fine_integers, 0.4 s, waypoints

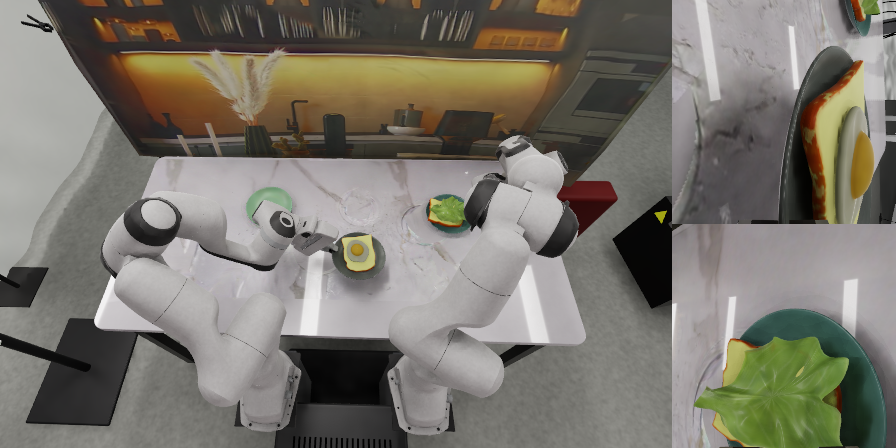R 578 -474 123, 11 60 -80, 4 -80 -60, 22. L 381 42 94, -20 -81 -55, -12 -54 83, 4. Camera -199 -8 1183, 53 3 -85, 2 -100 -2
57757,-47362,12325,-24966,-77,-1554,2162,38122,4214,9418,21435,-2418,-1430,449

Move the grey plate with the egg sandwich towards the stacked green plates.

57750,-47366,12324,-24965,-82,-1530,2223,38723,21912,8720,21862,-2876,-1487,0
